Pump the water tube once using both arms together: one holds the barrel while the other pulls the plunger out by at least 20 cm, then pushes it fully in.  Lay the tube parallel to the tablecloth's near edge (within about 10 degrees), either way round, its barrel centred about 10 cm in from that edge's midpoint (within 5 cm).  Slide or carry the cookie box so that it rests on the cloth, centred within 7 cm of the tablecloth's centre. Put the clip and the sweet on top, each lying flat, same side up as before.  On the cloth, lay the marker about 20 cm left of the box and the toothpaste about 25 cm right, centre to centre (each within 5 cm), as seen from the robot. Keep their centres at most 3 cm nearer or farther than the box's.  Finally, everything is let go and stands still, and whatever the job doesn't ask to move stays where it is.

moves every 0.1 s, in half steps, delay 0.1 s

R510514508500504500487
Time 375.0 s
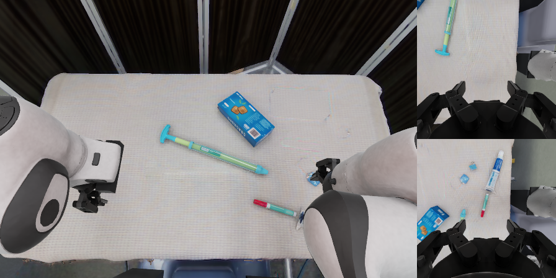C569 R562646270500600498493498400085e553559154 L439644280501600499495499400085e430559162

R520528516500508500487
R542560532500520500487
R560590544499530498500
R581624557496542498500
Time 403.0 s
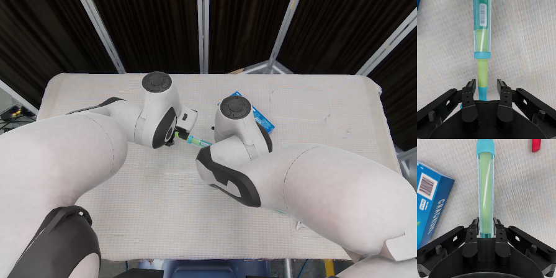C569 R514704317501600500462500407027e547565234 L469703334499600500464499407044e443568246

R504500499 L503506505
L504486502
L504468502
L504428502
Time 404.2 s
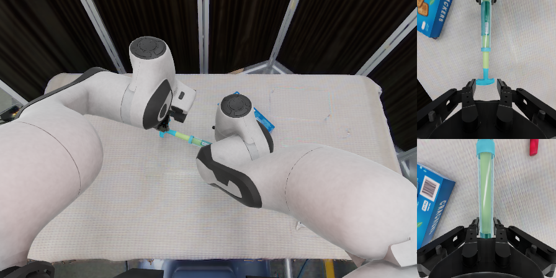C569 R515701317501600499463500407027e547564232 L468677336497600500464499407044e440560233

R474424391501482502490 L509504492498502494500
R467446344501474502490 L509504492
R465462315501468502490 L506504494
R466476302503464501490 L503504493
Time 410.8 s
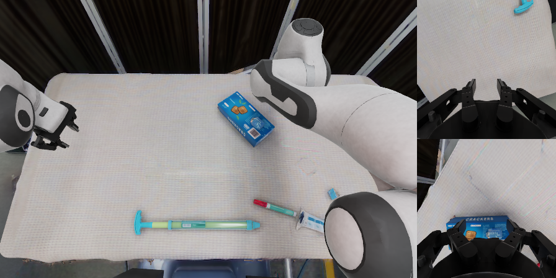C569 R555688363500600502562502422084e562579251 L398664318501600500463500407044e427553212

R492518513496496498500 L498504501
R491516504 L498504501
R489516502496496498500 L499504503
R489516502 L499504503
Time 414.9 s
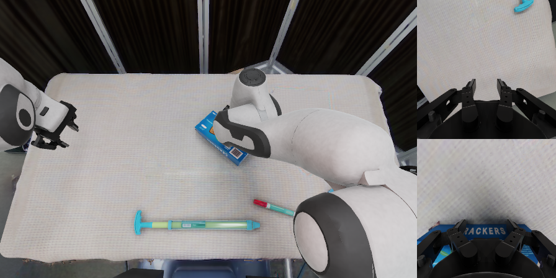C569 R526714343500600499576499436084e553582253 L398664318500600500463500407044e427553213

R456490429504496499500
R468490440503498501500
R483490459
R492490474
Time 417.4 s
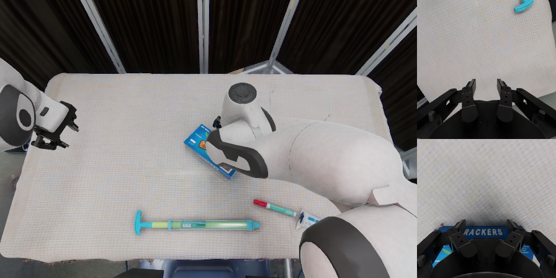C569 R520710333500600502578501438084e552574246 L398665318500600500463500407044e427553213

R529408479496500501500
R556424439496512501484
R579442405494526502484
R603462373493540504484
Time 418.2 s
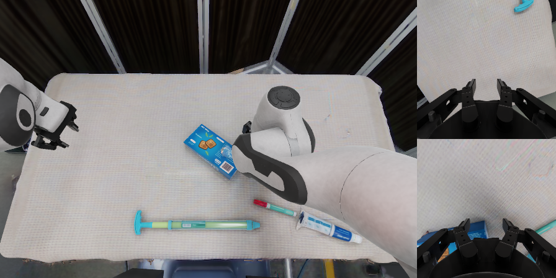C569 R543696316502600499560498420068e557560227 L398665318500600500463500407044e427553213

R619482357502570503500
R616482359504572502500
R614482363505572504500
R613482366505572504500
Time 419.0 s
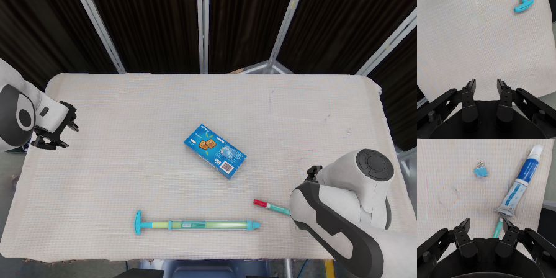C569 R582695277502600497496498400068e558552199 L398664318500600500463500407044e427553213

R599484385507558503500
R584484402507548503500
R574486416506538501500
R552488437504528499500
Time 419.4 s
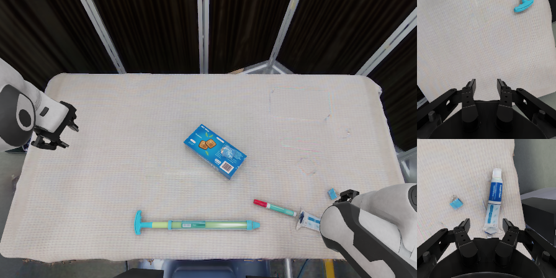C569 R598694261501600498468499405068e557551189 L398664318500600500463500407044e427553213

R539490453503520501500
R517490472503512501500
R505492485503506501500
R497492492
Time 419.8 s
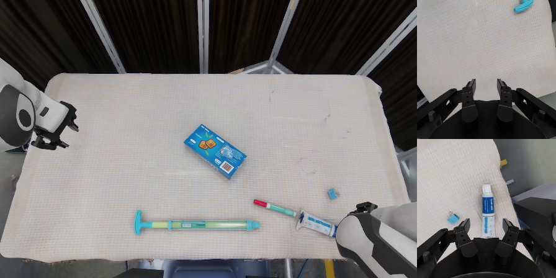C569 R605694254501600499459499409068e556551185 L398664318500600500463500407044e427553213

R497492495
R497492495
R497492495
R495492496
R495494496
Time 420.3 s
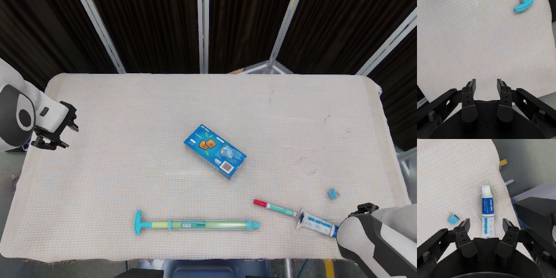C569 R605693253501600500458500409068e556551184 L398664318500600500463500407044e427553213

R494496499
R494498502
R494500502
R497502502
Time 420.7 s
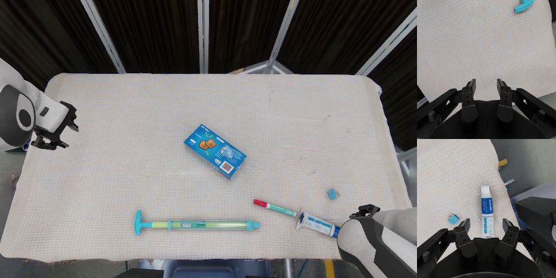C569 R605693253501600501458501409068e555551182 L398664318500600500463500407044e427553213

hold
hold
hold
hold
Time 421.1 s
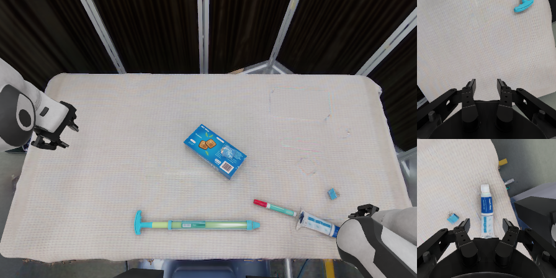C569 R604693253501600500458501409068e555551183 L398664318500600500463500407044e427553213

R497520502
R493538504
R491570504500502500500
R492598505
R495606503
R499606503
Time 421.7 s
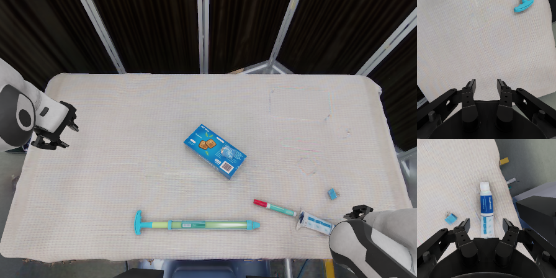C569 R603698253501600502458502409068e558551188 L398664318500600500463500407044e427553213

R505592504
R507576507
R511558510
R513546513
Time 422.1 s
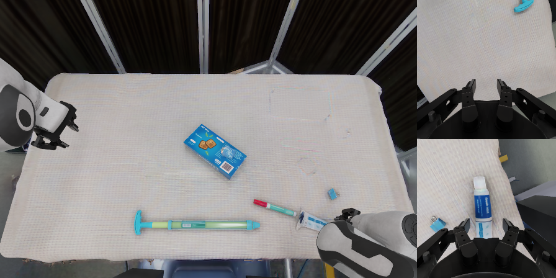C569 R601710252501600500457500410068e566553202 L398664318500600500463500407044e427553213

R513532513
R512524511
R510518512
R508516512
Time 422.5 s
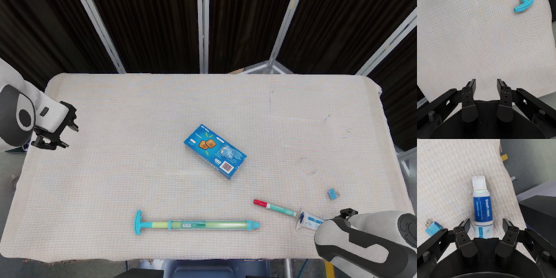C569 R602713252500600500457500410068e569554207 L398664318500600500463500407044e427553213

R508514512
R508514512
R507514510500500500460
R506514506498500501460
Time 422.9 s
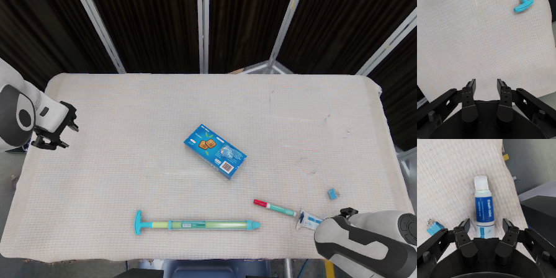C569 R602713253501600501458501409068e570554208 L398664318500600500463500407044e427553213

R504510502498502501460
R503504501500502500460
R503498501500502500461
R501496497500500500466
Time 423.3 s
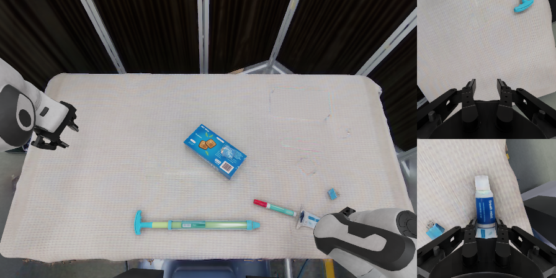C569 R603715254500600500457500410035e571555211 L398664318500600500463500407044e427553213

R499496498500500500466
R501496497500500500466
R499496498
R499496498
R499496498
R499496498
R499496498
R499496498
R499496498
R499496498
R499496498
R499496498
R499496498
R499496498
R499496498
R499496498
R499496498
R499496498
R499496498
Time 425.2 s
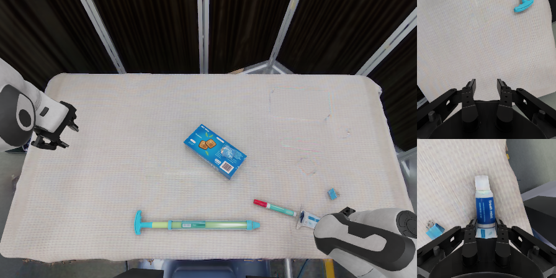C569 R603715253500600500458500409035e571555211 L398664318500600500463500407044e427553213

hold
hold
hold
hold
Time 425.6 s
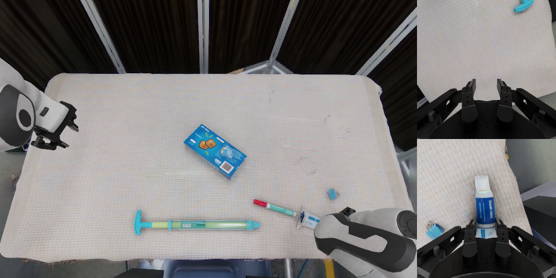C569 R603715253500600500458500409035e571555211 L398664318500600500463500407044e427553213

hold
hold
hold
hold
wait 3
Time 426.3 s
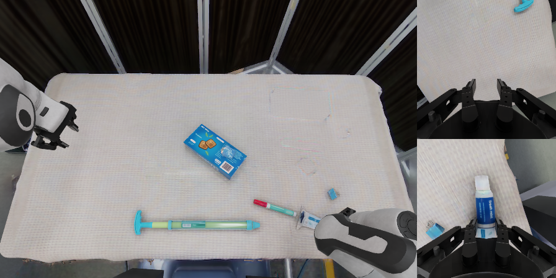C569 R603714253500600500457500410035e570555210 L398664318500600500463500407044e427553213

R500482500
R500464500
R497438507
R493416514
R477414546
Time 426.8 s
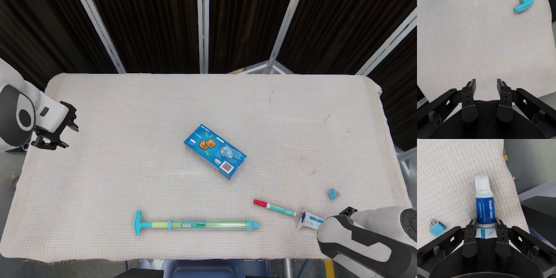C569 R603711254500600499458499409035e568554205 L398664318500600500463500407044e427553213

R464418576
R446442614
R434464644
R428488664
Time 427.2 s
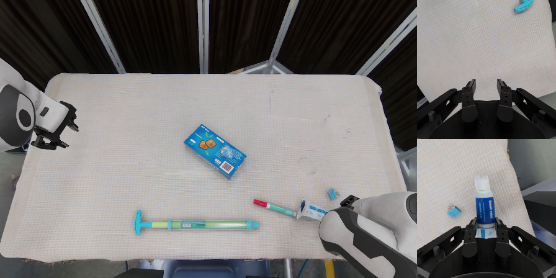C569 R598698263501600501457501410035e561551194 L398664318500600500463500407044e427553213

R425506674
R427520680496502505490
R426532682494502506490
R430540678494502509490
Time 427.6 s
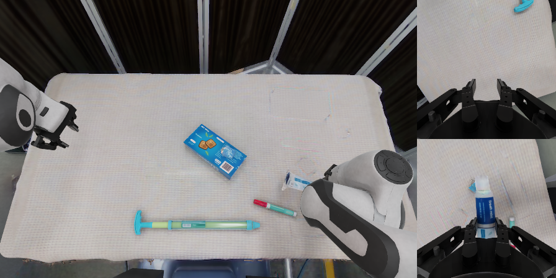C569 R586693285504600503458504409035e560552202 L398664318500600500463500407044e427553213

R434544670493502507490
R443552650493502507490
R451556633494502506490
R460564607496502505490
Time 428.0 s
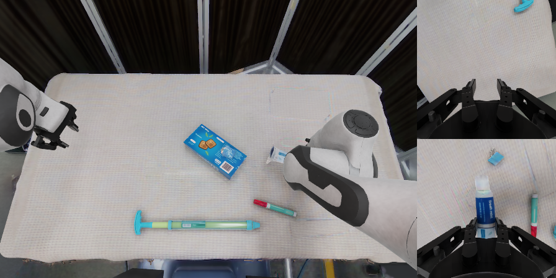C569 R576695307502600502457503410035e562556218 L398664318500600500463500407044e427553213

R468570590495500503490
R479574566
R484574551
R491572537
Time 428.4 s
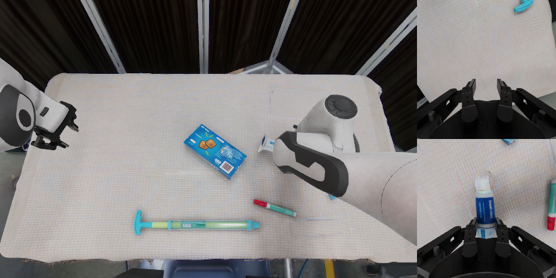C569 R572701317502600501457501410035e563561229 L398664318500600500463500407044e427553213

R495568529
R498562525
R496558524
R498552523
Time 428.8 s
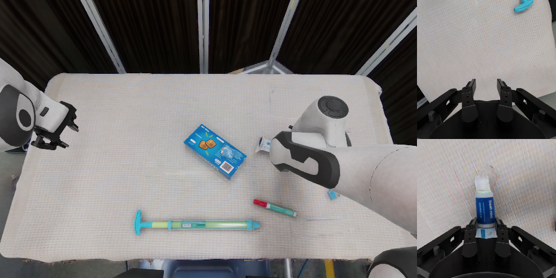C569 R571707318501600499457500410035e564565234 L398664318500600500463500407044e427553213

R498548523
R498542523
R498536523
R498532523
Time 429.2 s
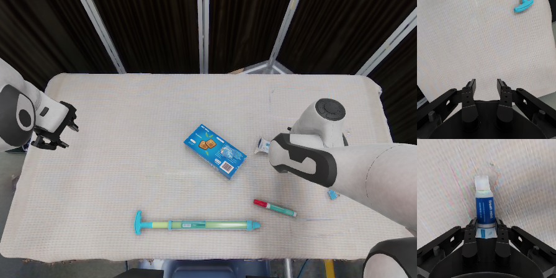C569 R571709318501600499457500410035e564566236 L398664318500600500463500407044e427553213

R500530522
R500530522
R500530519
R499526513
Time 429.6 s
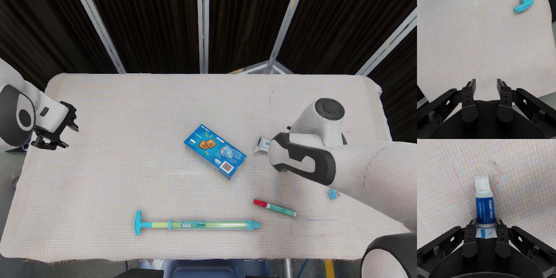C569 R571710320501600500457501410035e565567237 L398664318500600500463500407044e427553213

R499518506
R498506501
hold
R501490497
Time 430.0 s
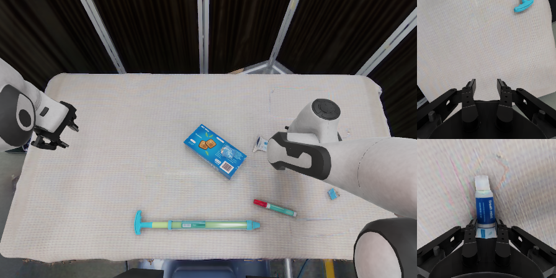C569 R571715321500600499457500410035e565570241 L398664318500600500463500407044e427553213

R501488497
R501490494
R500490493
R500490493
R500492493
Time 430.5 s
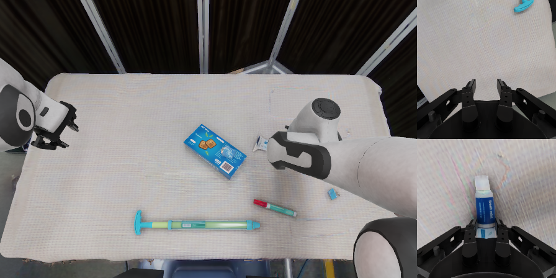C569 R571714322501600500457500410035e565570241 L398664318500600500463500407044e427553213

R499494491
R501496490
R500498488
R499500491
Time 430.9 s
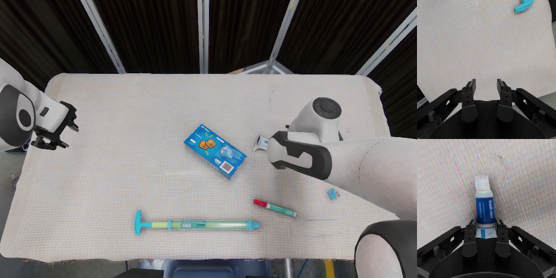C569 R571713322501600500457501410035e565569240 L398664318500600500463500407044e427553213

R500500493
hold
hold
hold
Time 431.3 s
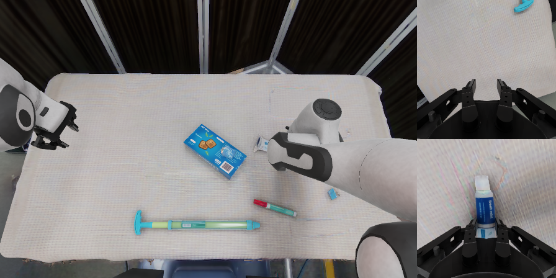C569 R571713321501600500457500410035e565569239 L398664318500600500463500407044e427553213

hold
R499500503500500500522
R499500503500500500522
R499500503500500500522
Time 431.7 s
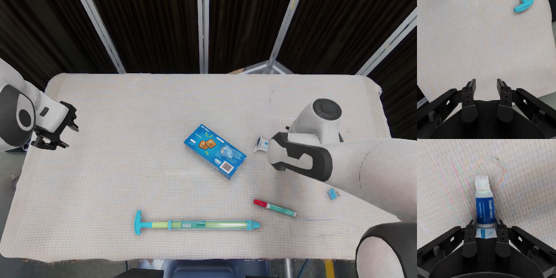C569 R571713321501600500457500410037e565569239 L398664318500600500463500407044e427553213

R499500503500500500517
R500502500500500500506
hold
R500504500
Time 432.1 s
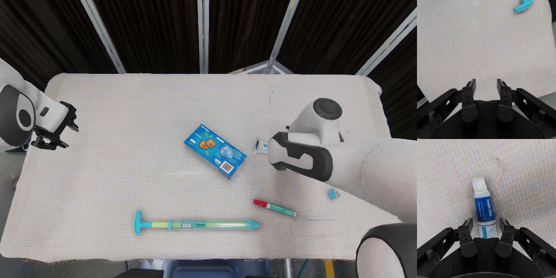C569 R571713321501600500457500410057e565568239 L398664318500600500463500407044e427553213

R500504500
R500504500
R500504500
R500504500
R500504500
R498486501
R498468501
R511444491500498500500
R521424481501496502500
R549418454501476502500
R572422424501458502500
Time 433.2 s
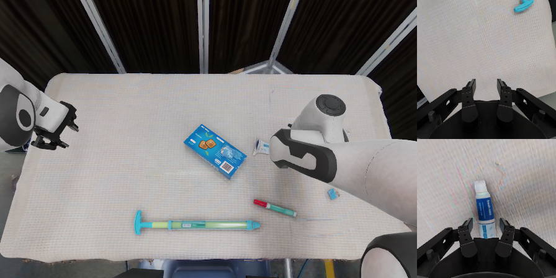C569 R573707321502600499460500409057e565566235 L398664318500600500463500407044e427553213

R590438400501440504500
R596452387501432504500
R593462386501426504505
R586468391502424506505
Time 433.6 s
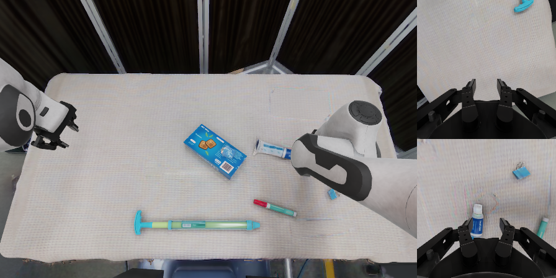C569 R587699309503600499490499401057e566560224 L398664318500600500463500407044e427553213

R579470398503426505505
R576472405503430505500
R570472413505440504500
R564474422505448504500
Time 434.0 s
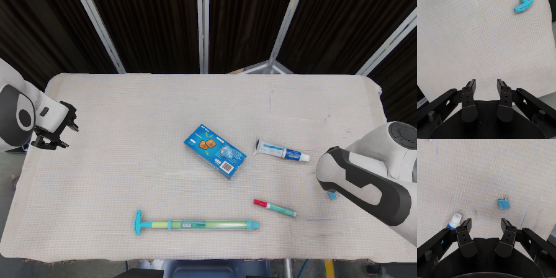C569 R601696294502600498529497404062e568556214 L398664318500600500463500407044e427553213

R549478439505462504500
R536480453505472504500
R516486473505484504500
R503490486504494502500
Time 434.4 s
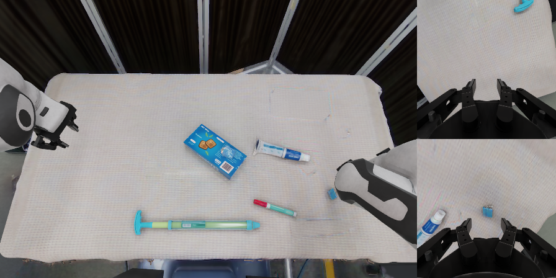C569 R610694284502600498549498413062e567554209 L398664318500600500463500407044e427553213

R497492495
R494492499
R494492499
R494492499
R494492499
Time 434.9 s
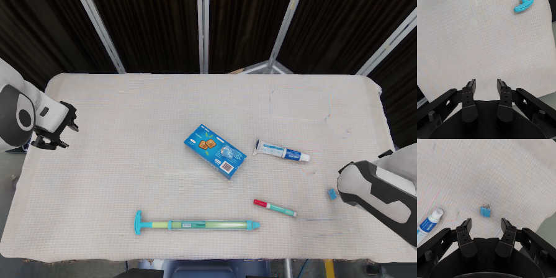C569 R611693284501600499550498414062e567554207 L398664318500600500463500407044e427553213

R496494498
R499496498
hold
hold
